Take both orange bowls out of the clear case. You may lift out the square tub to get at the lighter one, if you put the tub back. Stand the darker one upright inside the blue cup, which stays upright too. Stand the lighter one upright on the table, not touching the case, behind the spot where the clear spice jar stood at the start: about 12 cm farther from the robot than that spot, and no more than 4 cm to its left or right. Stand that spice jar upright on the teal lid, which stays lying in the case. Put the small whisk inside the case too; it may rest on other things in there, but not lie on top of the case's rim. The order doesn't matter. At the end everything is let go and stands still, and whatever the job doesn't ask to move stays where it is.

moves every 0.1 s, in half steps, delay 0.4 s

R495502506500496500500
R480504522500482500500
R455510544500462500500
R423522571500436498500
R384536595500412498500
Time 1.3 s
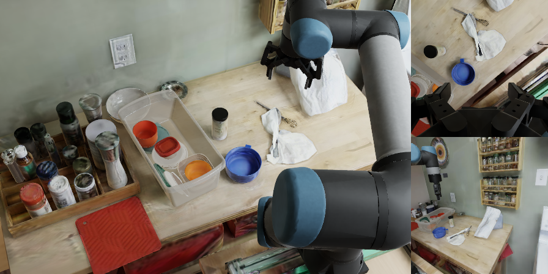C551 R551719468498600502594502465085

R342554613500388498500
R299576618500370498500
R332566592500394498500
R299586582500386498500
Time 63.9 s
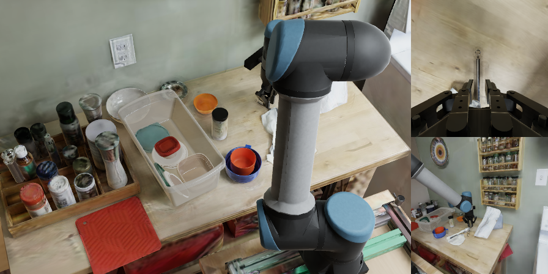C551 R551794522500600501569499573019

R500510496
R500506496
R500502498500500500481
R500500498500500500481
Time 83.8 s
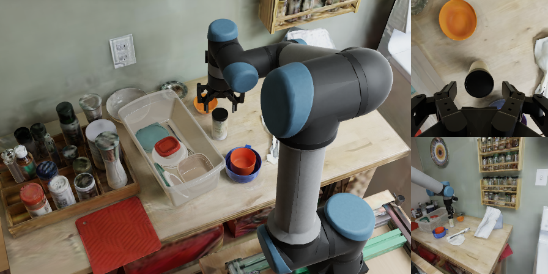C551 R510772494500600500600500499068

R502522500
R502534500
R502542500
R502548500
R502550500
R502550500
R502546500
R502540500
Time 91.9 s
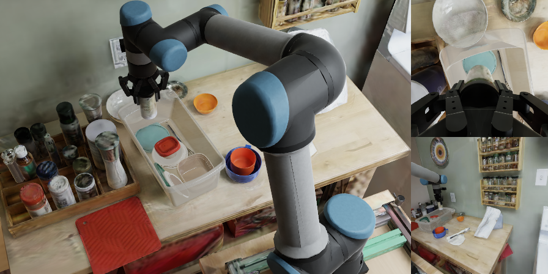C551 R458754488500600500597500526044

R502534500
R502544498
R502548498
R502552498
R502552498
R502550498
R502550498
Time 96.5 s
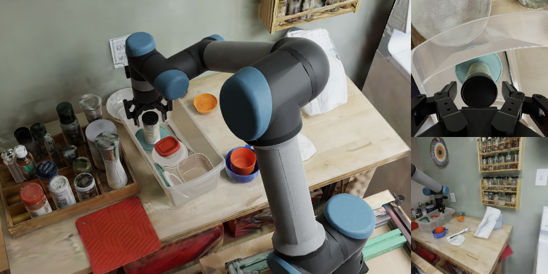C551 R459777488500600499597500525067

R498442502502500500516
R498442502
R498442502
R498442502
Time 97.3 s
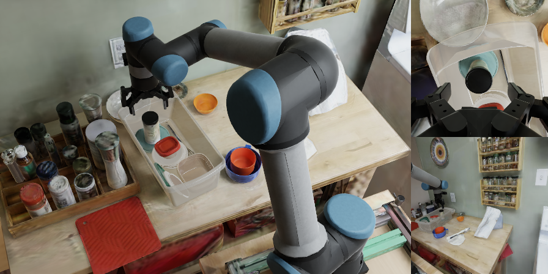C551 R459765488501600500597499525084

R498484500
R498488502
R498490502
R498494502
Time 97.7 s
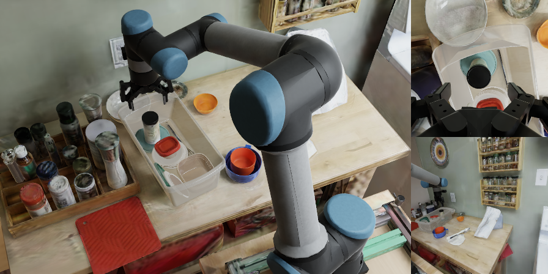C551 R459761488501600500597499525084

hold
hold
hold
hold
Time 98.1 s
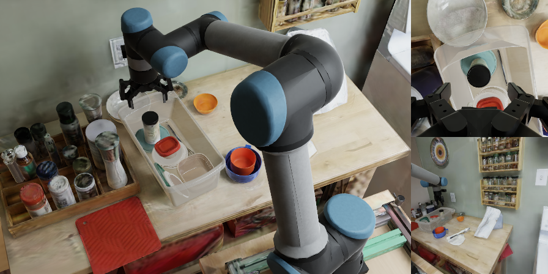C551 R459759488501600500597499525084

hold
hold
hold
hold
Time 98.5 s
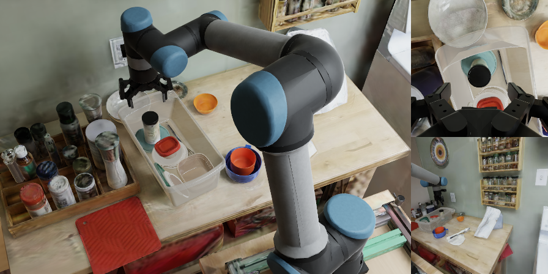C551 R459758488500600500597500525084

hold
hold
hold
hold
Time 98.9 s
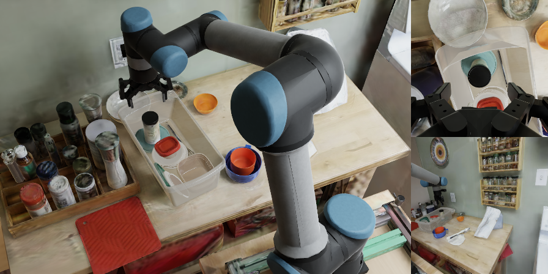C551 R459758488500600500597500525084

hold
hold
hold
hold
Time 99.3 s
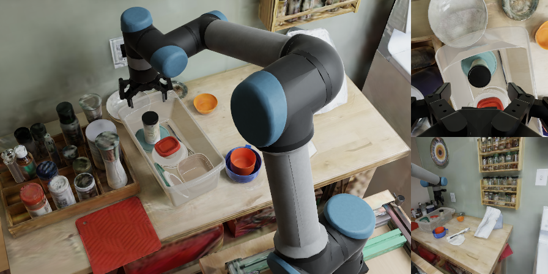C551 R459758488500600501597500525084

done
